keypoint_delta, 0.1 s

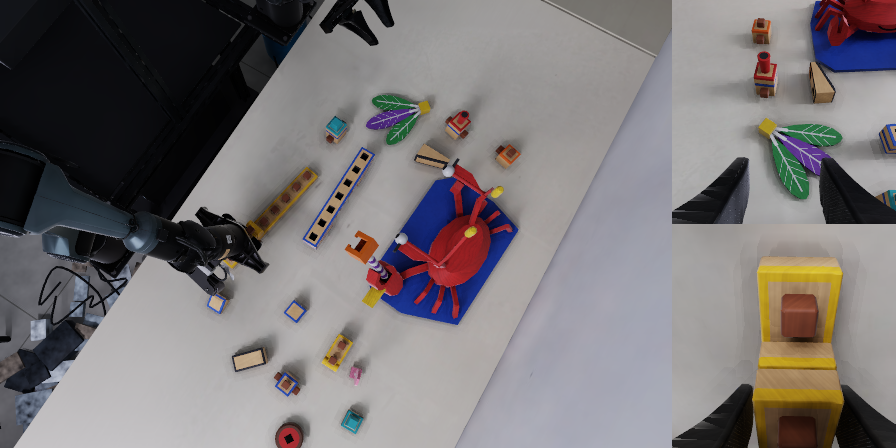R -175 931 174, 21 94 25, -75 -1 66, 42. L 76 760 518, 61 63 -48, -63 1 -78, 41. Camera 964, 0 98 21, 100 0 0

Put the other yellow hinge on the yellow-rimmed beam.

R496481495504499498497500503 L500500500498500496503500503
